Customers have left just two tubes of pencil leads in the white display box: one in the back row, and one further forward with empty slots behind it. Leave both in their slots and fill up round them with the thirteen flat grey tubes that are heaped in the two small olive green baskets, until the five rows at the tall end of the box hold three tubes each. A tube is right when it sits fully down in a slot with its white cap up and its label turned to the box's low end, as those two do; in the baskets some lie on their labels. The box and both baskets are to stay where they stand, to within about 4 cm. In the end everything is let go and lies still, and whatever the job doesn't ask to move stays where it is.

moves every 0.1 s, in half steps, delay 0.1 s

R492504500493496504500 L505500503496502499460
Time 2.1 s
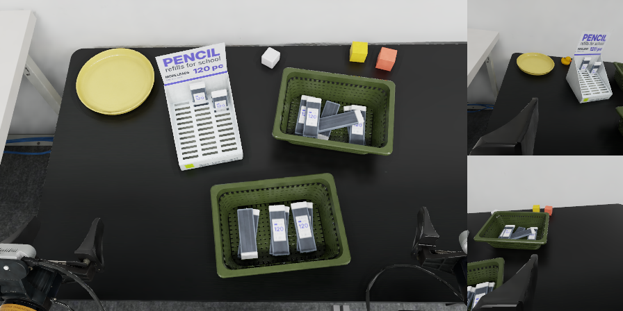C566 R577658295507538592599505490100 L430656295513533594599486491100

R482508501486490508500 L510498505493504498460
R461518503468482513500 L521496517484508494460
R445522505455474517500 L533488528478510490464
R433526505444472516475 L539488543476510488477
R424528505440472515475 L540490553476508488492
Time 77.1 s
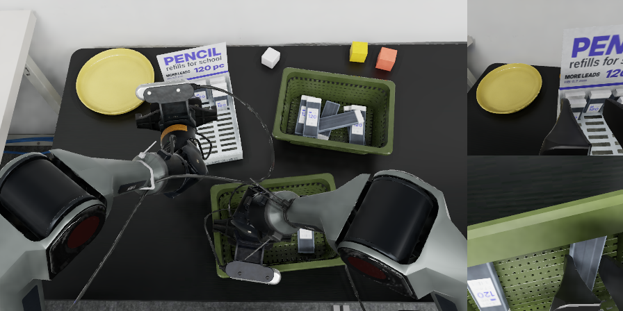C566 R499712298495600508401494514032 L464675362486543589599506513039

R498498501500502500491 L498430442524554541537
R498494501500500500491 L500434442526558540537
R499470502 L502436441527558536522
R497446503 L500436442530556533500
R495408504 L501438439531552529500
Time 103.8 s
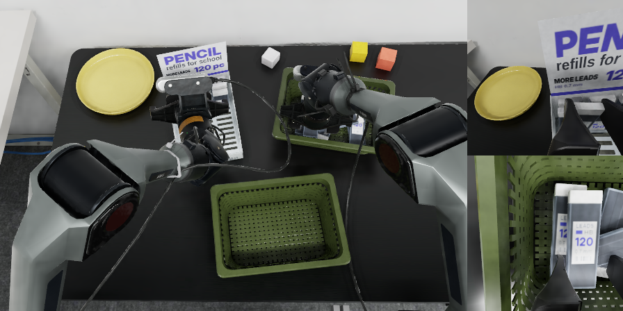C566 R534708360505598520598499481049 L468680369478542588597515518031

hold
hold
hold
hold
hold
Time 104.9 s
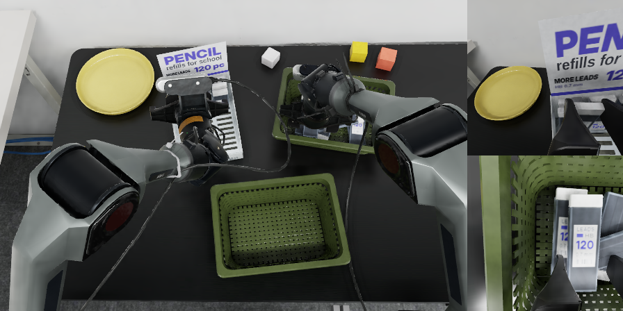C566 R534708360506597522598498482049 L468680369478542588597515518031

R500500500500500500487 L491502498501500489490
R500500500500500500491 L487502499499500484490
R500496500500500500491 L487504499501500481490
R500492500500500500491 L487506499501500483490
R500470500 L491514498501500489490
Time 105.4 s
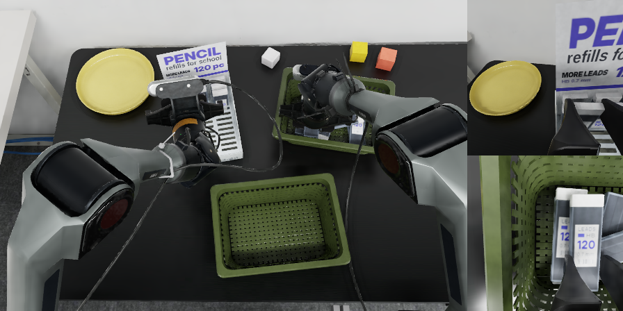C566 R534708360506597522598498482031 L466681369481543588598508518031

R500446500 L496518499502502493490
R499416498 L498518501
R499398498501498498490 L500518500
R494390495505490494490 L498510501500500500514
R489390491507484490490 L498502501500498500508
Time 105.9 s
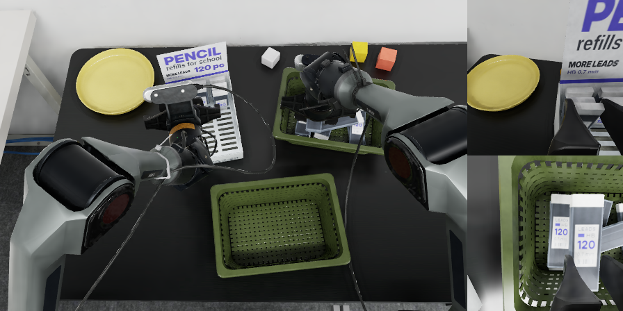C566 R534699360506597522598498481031 L465685368484544589599502517031

R486392481514472483490 L499494496
R485396477518464476490 L501488489
R486400473523458471490 L503468474
R488408472524456466490 L505448461499498496500
R489412476525456466490 L512424455498498478500
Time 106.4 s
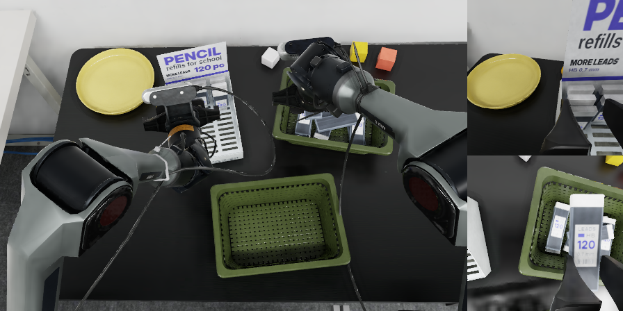C566 R530678356512593535599486503031 L465683366484544588598502517039

R488412481527456465490 L514410454493500460500
R485414485529456465490 L518406468488502437500
R483414490531458464490 L521406479484502421500
R479416498533460463490 L519404488481504412537
R478418502534462465490 L519402493480506410537
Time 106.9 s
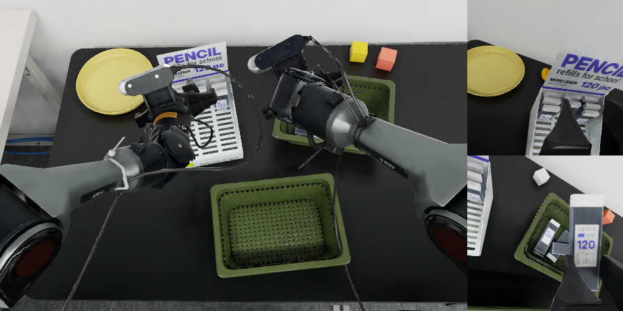C566 R524662353517580558587461529031 L468664360501551586593468517046

R474420510534464465490 L523396493478510410522
R471420515536464465490 L527386494479514414500
R464422521536466465490 L531378493481518420500
R461424524538468464490 L531374493480520423500
R453426530539470464490 L537384498480522431500
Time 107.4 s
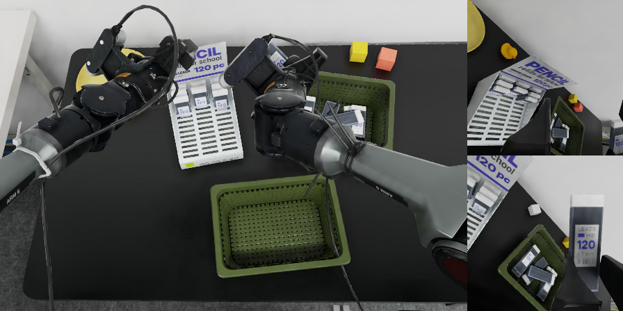C566 R517650355514563577568438539031 L471646360534553578564427522075

R448430536539470464490 L541394505481526441500
R443436541540474466490 L552430521486522460500
R441438542539476468490 L560468535490516472500
R454448534532484474490 L552500537494510485500
R466458526524490483490 L549510532497506490500
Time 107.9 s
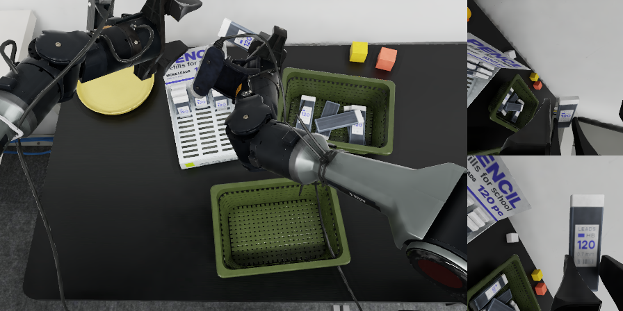C566 R504640361506539592541415534031 L477629364560544566536411527075

R486468517516496491490 L538502518500504494500
R499474511511502495490 L527492509503504495500
R504476507508504498490 L516486504
R507478504506504500490 L511484503
R507478504504504501490 L509486504
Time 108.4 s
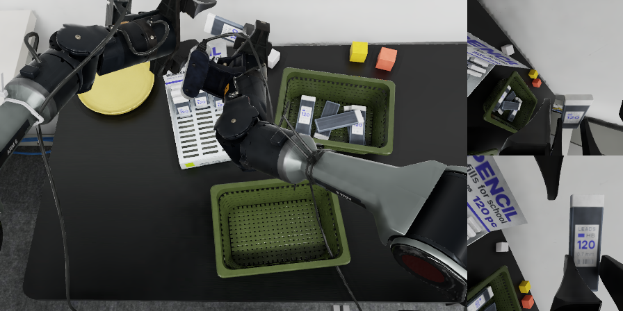C566 R499638364502531595532410529031 L482632368563545564534411529075

R507480504504506501490 L509486504
R507480504504504501490 L509488502
R507486502 L506494500
R504494501 L504498499
R502496499
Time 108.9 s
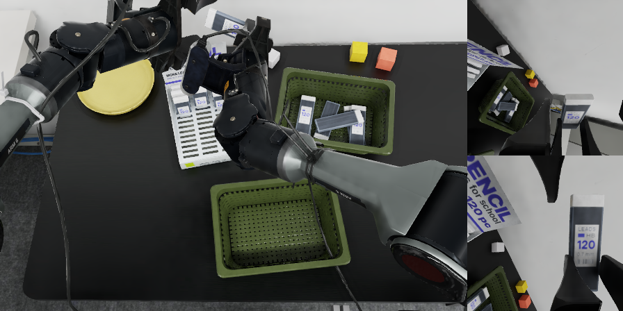C566 R499636364503530595532409527031 L483630368564543564533410527075

R500496500
hold
hold
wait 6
L502502501500498500472
L506504505500498500472
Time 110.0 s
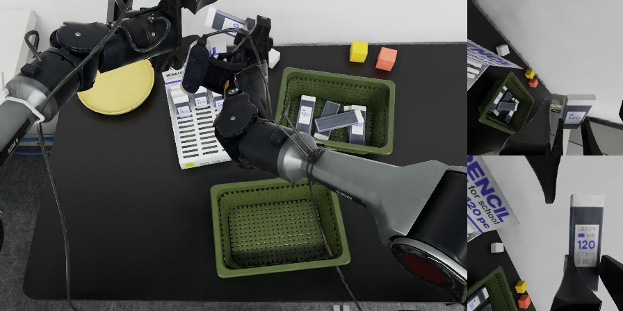C566 R500635364503529596532409527031 L484630368564542564533410527068

L510508507499498498485
L512510513
L510508514500494500500
L508506512
L503502510
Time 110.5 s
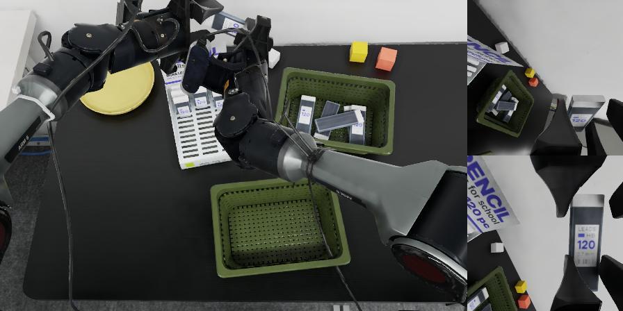C566 R500635364503529596532409527031 L487632369564543564533410527047

L498500509
L495500506500496500475
L495500506502496499475
L495500504500498500488
L495500504500498500492
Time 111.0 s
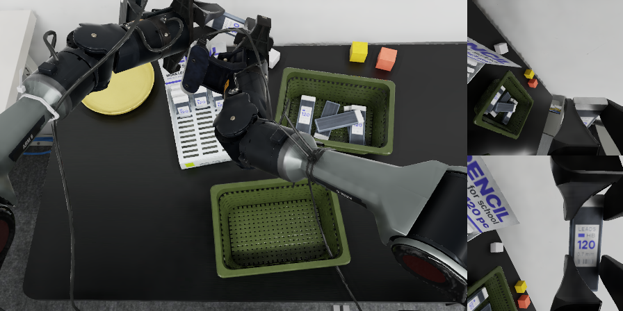C566 R500635364503529596532409527031 L487633370564542565532409527031

L495500504500498500492
L495502504500498500492
L495500504
L495502504
R500502500500500500516 L497500503
R500502500500500500516
R500502500500500500510
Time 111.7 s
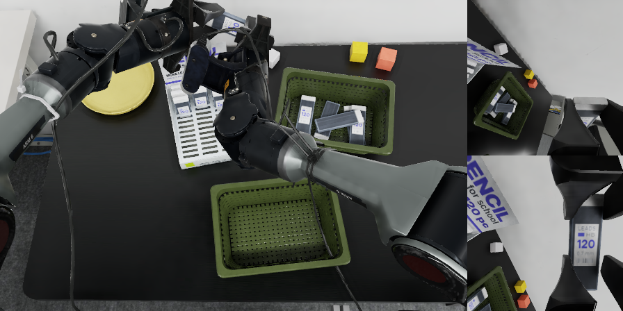C566 R500635364503529596532409527036 L487633370563542565532409527031

hold
L503498497
L503500497
R499498490
R498496480
R506492448496502495500
R513492421491506492500
R541522426472512475500 L490494488
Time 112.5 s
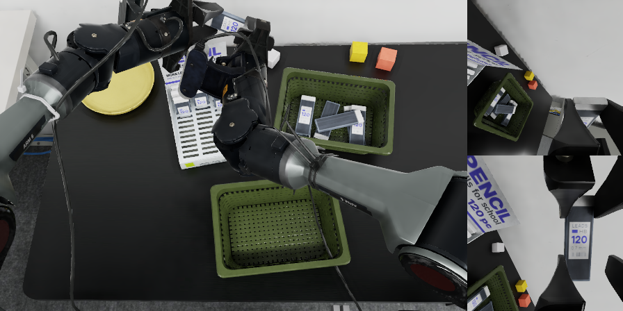C566 R499633360503529596532409527046 L487633370563542565532409528031

R566552441455518459500 L479488479502500501490
R589592476433516448529 L468492459510496514490
R601614502418512447529 L459494445518492526490
R599624519409502458515 L470522453529486550490
R596632522405494465500 L482548466536482569490
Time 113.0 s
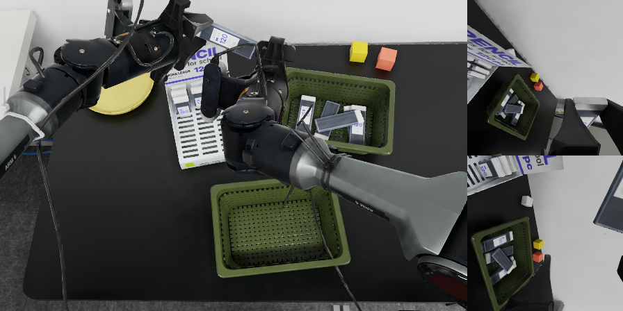C566 R512645352522559578514420558074 L482633364557544569539411525031

R588634518405482482500 L494568473538484587490
R584632517407474496500 L494576479536486596490
R580628519414466512500 L490578480531486608490
R574626520420462527500 L488586479522484614490
R571620521435462542500 L486580479516484614490
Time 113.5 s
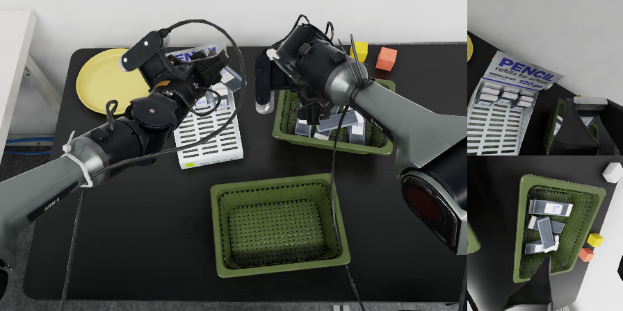C566 R530668356522591535502464593074 L482644359527549583578439511031

R565612525447462553500 L486572481514482613490
R550588523466468549500 L488562495511484595490
R537564521481474543500 L490556507508486579490
R517536510491484527500 L489550526506490548490
R501518504496490516500 L488544539504494528490
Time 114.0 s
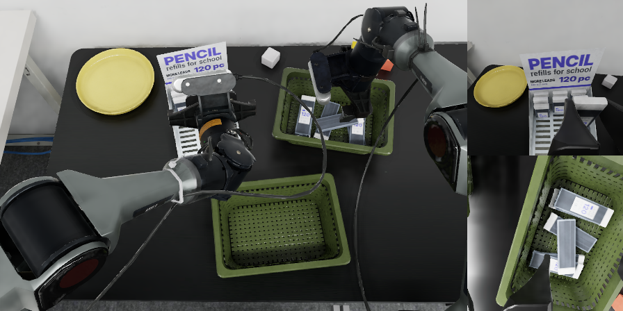C566 R545688361489599503487496599074 L481662356483546587599507515031

R496508499498494507500 L488536545503498512490
R495506497 L489528549504500507490
R495508497 L490522545
R495508497 L495522539
R497508497 L498516530
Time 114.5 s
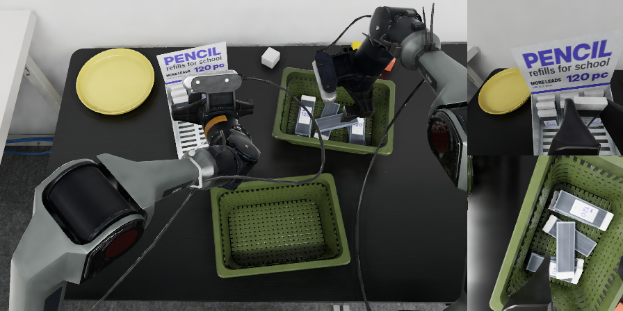C566 R545690362482598501484496599074 L479672364475543587597519518031

R497506497 L498512523502502501490
L501504516
L503498510
L502496508
L502496506
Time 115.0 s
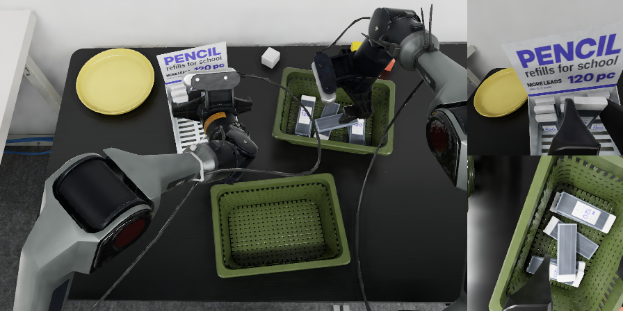C566 R545690362482598500483497599074 L478675367475544587596519518031

L502496506
L502494506
L501496504
L501498504
hold
hold
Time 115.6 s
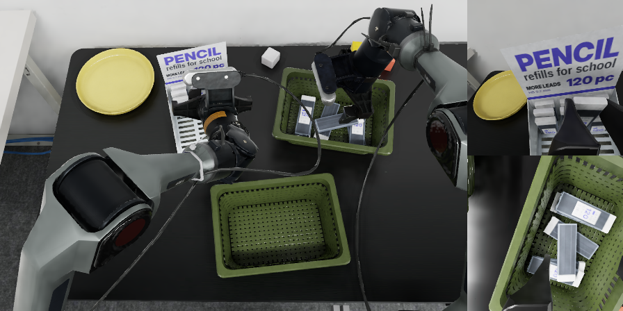C566 R545691362482598500483497599074 L478674368476543587597520517031

hold
hold
R500512500496500499473 L500502500
R500526500491500498473 L498504501
R499548498489500499487 L497510503499500498490
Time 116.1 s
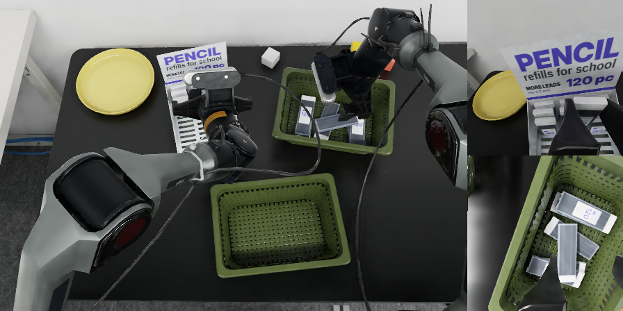C566 R545692362482598499483498599055 L478674368476542587597519517031

R499564498489502497500 L495516506
R499562498491502498500 L495520506
R501554502 L495520506499498498490
R502536506 L497516505
R499526511 L497510505
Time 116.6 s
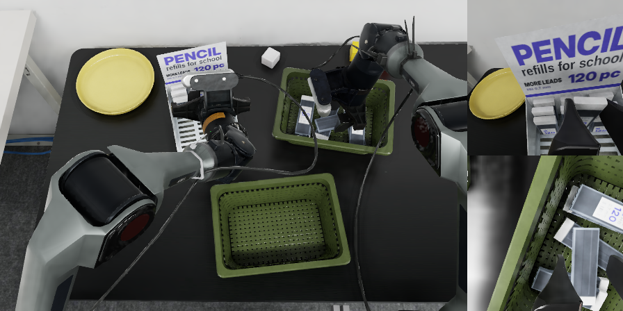C566 R545703360483598490483507598048 L477678369476543587597518518031

R499520511 L499508502
R500520508 L499506502501500498490
R500520506 L501506504
R499518504 L501508504503500495490
R501514504 L502508501
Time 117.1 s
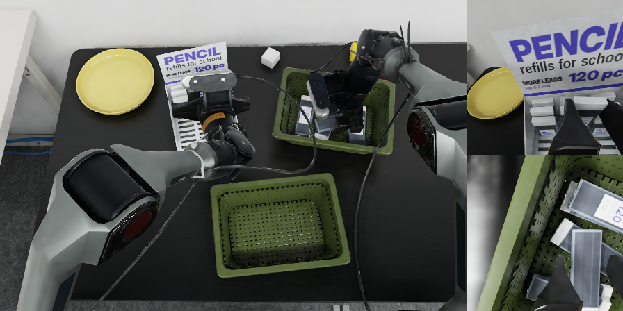C566 R545707361483598492484506599048 L477679370476543587597517518031

R501510504 L502504501503502495490
R501506502
R501504502
R501504502 L499504498
R501504502 L499506498
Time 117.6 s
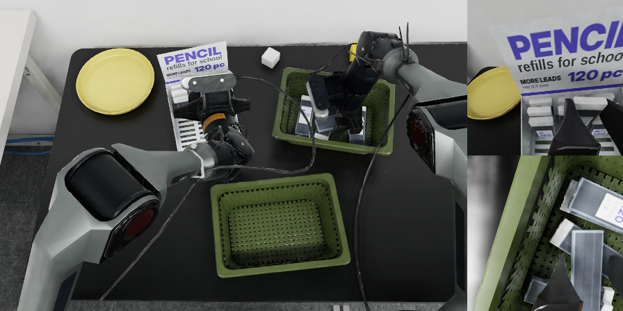C566 R545708361483598492484505599048 L478679370478542588597514518031

R500504500 L498508499
L498512499
L498512499
L497512497
L497508497
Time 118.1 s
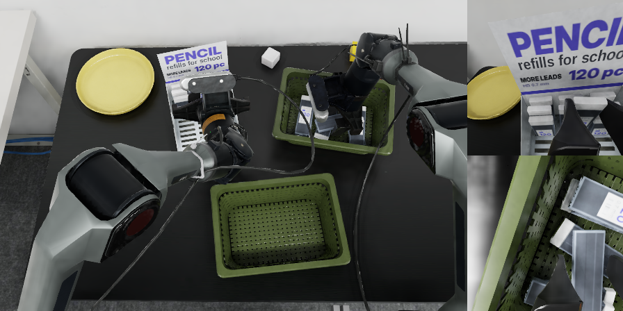C566 R545709361483598492484505599048 L478680370478541588597513518031

L497506497
L497506497
L497504497
L498504499
hold
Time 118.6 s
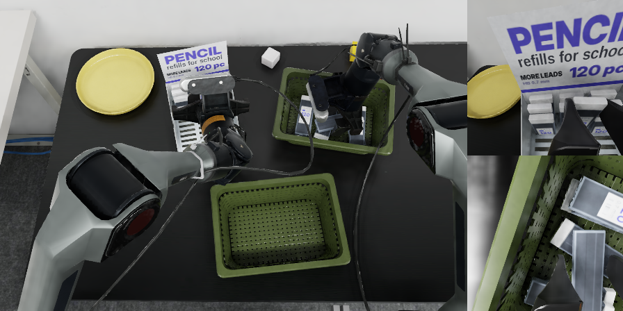C566 R545709361483598492484505599048 L478681370478542588598514517031

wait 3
R501500502 L498500501499500498490
R499500502 L496500501499500496490
R499500504 L492502500499500488490
R498500507 L487500499499500484490
R500500508502500499474 L485502500501500481490
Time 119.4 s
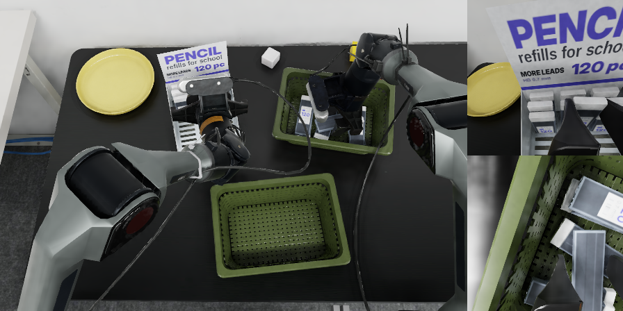C566 R545709361483598492484505599048 L477682370480543588598511517031

R500498508502500499474 L487504499503500480490
R500496506502500499487 L491510498502498485490
R500494506502500499491 L494512500502498491490
R500474508502500499491 L498506501503500495514
R500454508502500499491 L500506500501500498508
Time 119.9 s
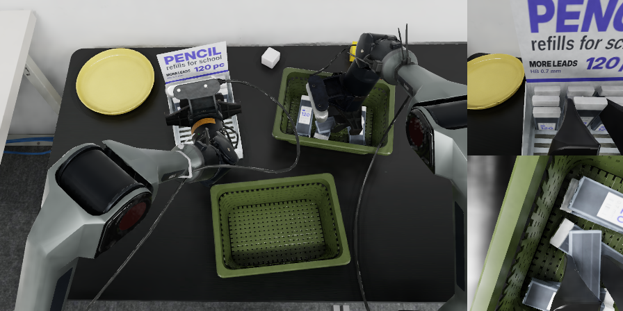C566 R545709361483598493484505599031 L475684370483545588598501518033

R493414504501508504490 L499502498
R486376502502514508490 L499498498
R462358492497538520490 L502486487
R441354482490558532490 L504474478
R418368469479578543490 L502442458506508505500
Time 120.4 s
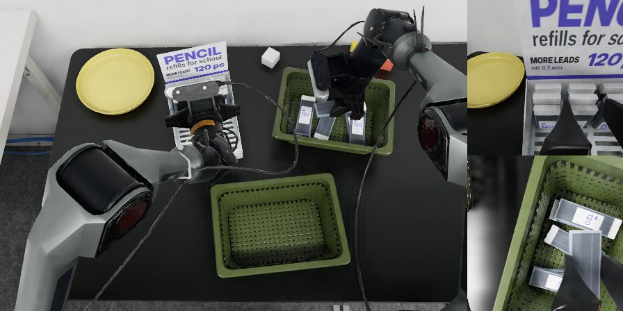C566 R541691362476597496495503600031 L474685369484545588598501518039

R407384458469588551490 L504414443510514512500
R401394452457590554490 L500394434520534526500
R399396454452588558490 L496382437530552539500
R397392459446586557490 L497384438537566543500
R397388461442582558490 L502390441541572540500
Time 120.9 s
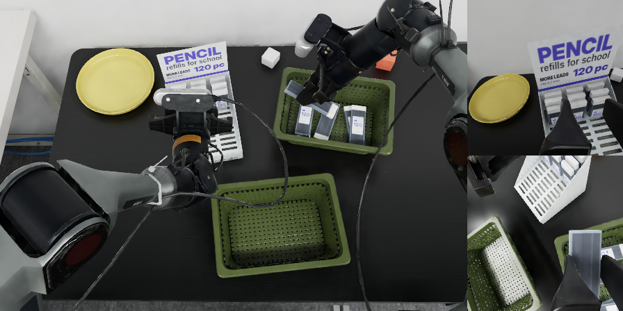C566 R522668355443583499547533582031 L473669357498536593599516496039

R400386462436578558490 L502394441543572533537
R400386464432574559490 L503396439543570527537
R402386464425568559490 L503396432544566523522
R402386464422562560490 L506396427545564520500
R408388462417552559490 L507398423547560520500
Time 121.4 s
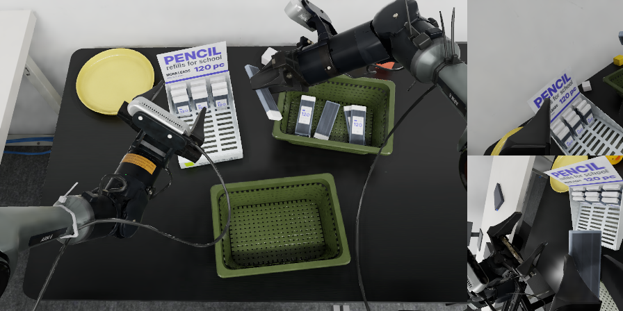C566 R501647347417555505555580524031 L472650344539516591579544458075

R410388463417546557490 L506400421550558521500
R431408470430534545490 L505402417551556527500
R450428477443524535490 L505404415553556533500
R475456486469514521490 L515416423553552541500
R493476496484508511490 L524426433553548545500
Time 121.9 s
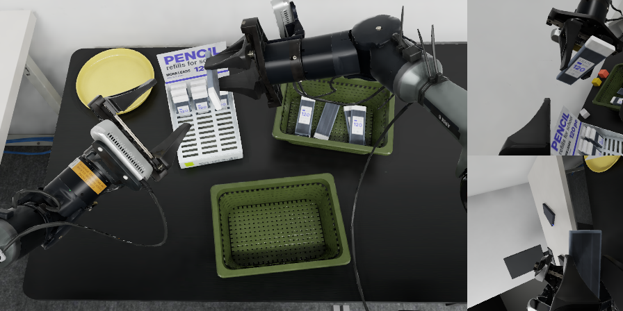C566 R486630341405531509528592471031 L472632330568500573552570451075

R500486500495504506490 L546442466542536536500
R501488498 L562456492532526524500
R501490498 L558472513518514512500
R501490498 L549486519507506504500
R501492498 L530494516
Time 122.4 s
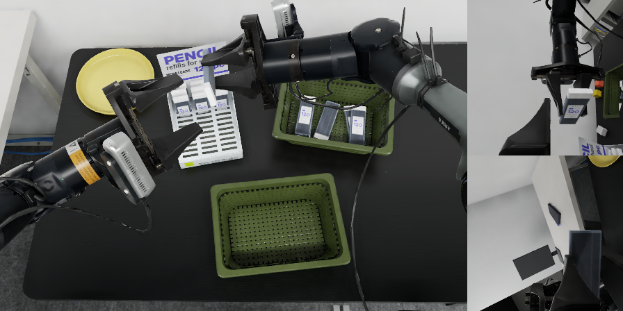C566 R485628341404527510522591464031 L481622323585501552521591464075

R501494498 L514492513
L505490509
L502490508
L502490508
L502490508
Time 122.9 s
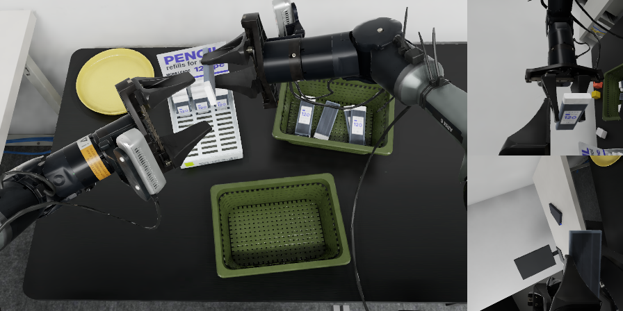C566 R485627341404527510522591465031 L484623324585502552520591464075

L502492508
L501494504
hold
hold
hold
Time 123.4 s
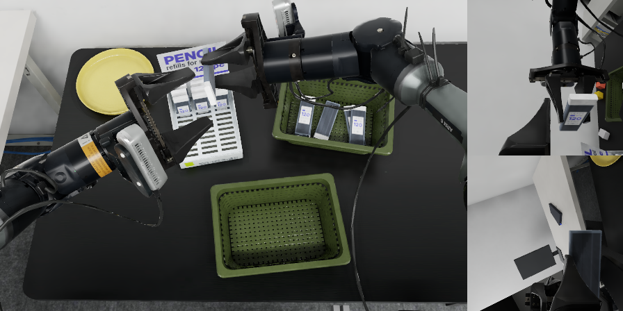C566 R485627341404527510522591464031 L484621325585501553521591464075

L502500501502498499472
L506500505502498499472
L511502509502496499485
L515502515504496499500
L517502514504494499500
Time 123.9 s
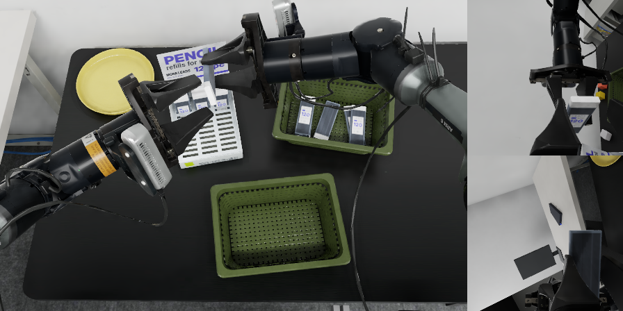C566 R485627341404527510522591464031 L485621326584500554522591465048

L515502515504494499500
L509502510
L504500505
L501500502500500500475
L500500500500500500475
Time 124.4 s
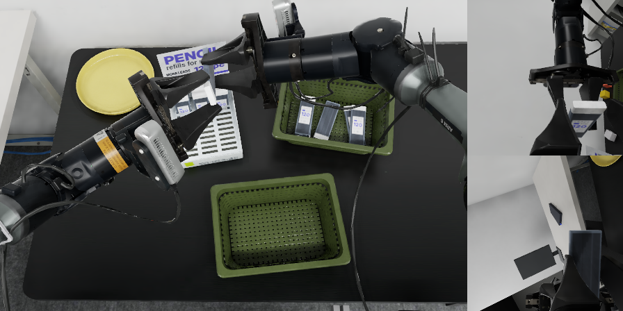C566 R485627341404527510522591464031 L488622328583499556524592467041

L500500500500500500488
L500500500500500500492
L500500500500500500492
L500500500500500500492
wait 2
R500500500500500500515
R500500500500500500515
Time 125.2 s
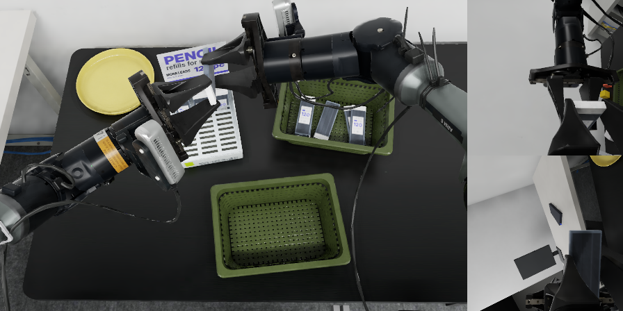C566 R485627341404527510522591464033 L488622328583499556524592467032

R500500500500500500510
hold
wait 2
R510498499 L500500500499500498490
R521498500 L501500502499498496490
R552512500501500487500 L499508511489488484490
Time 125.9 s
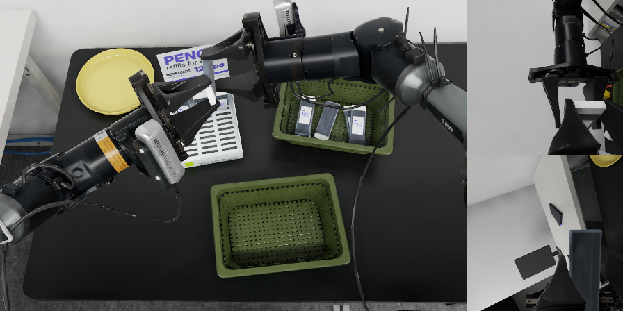C566 R485627341404527511521591464046 L488622328583499556524591467031

R577530501502500477500 L497516518478480475490
R599568505504504455500 L487538529467466466490
R611600510505506438500 L479552537460456462490
R617622516506506427529 L471562544456446463490
R622632525507506423529 L465562545458442464490
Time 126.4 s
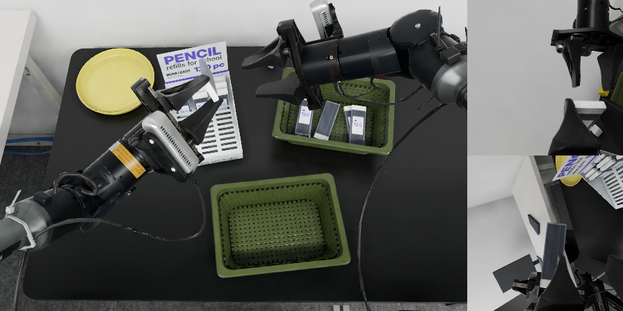C566 R503637342413548513542584465052 L487628334569497572548577458031

R625634529507506423515 L461566545460438468490
R627632530507504423500 L458570543460436470490
R630636531505500424500 L458566543463434471490
R632636533505498422500 L460560543465430471490
R632634533503492424500 L461560538466426468490
